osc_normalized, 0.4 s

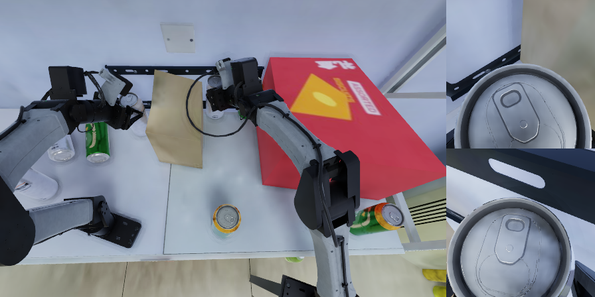R 477 138 126, 49 61 -62, 76 -65 -4, 76. L 316 364 127, 69 -21 -69, -26 -97 4, 67. Camera 7 0 693, 44 9 -89, 32 -95 6

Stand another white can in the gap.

[-0.058, -0.057, 0.201, 0.034, -0.028, 0.013, -0.66, 0.048, 0.006, 0.165, 0.015, -0.076, -0.012, 0.49]
